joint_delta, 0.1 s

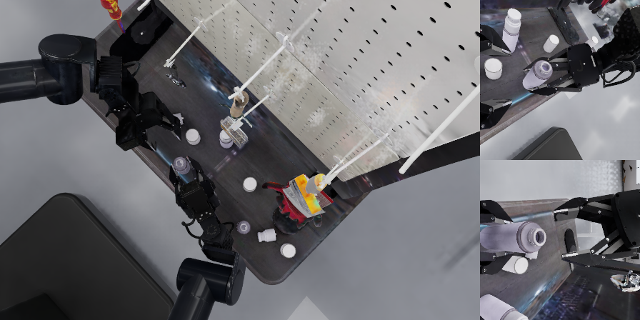R joints -32 -19 53 -48 -20 -11 42, 491 -14 86, 24 85 -46, 96 -27 0, 32. L joints -51 27 -71 -58 0 -15 -56, 506 50 143, -1 -63 -77, -87 38 -30, 58. Camera 485 -192 1401, 9 8 -99, 73 -69 1

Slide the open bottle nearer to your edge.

R500500500500500500500468 L525514528453562577494499
